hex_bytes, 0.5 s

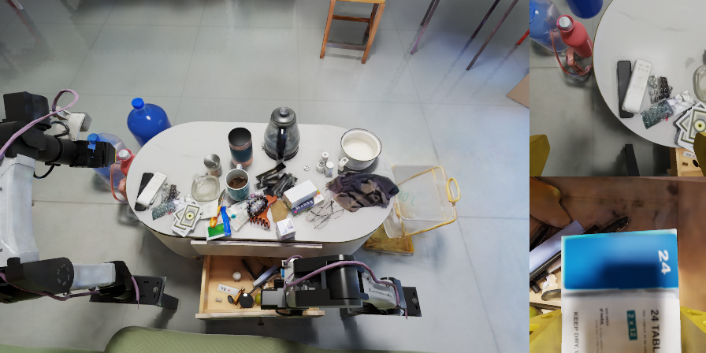R 86 1048 161, 3 91 41, 100 -5 3, 65. L -454 598 405, 2 88 47, 100 -1 -3, 94. Camera 901, -1 87 50, 100 1 0

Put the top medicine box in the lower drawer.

7227FF9E680B8018055B4800800800800800800000
